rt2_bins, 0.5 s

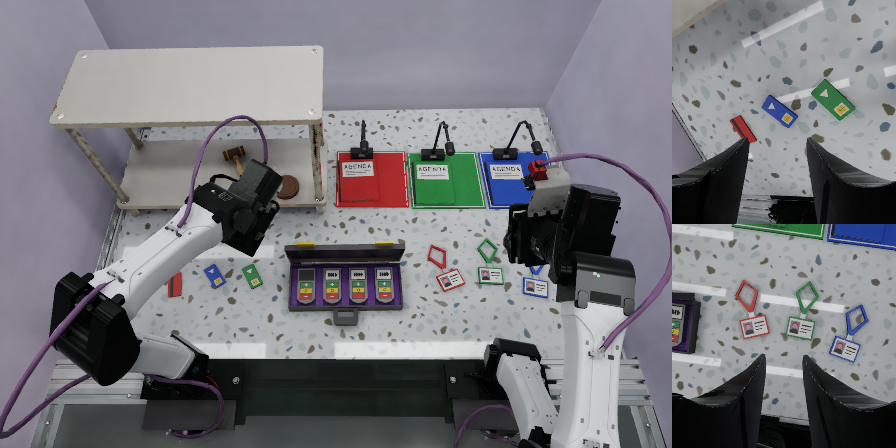R 199 -310 246, 74 11 -67, 14 -99 0, 29. L 258 223 146, 45 19 -87, -35 -86 -37, 49. Camera -176 -5 964, 49 2 -87, 0 -100 -2

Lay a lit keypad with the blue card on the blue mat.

0 128 128 128 128 128 128 168 128 153 120 103 124 193 111
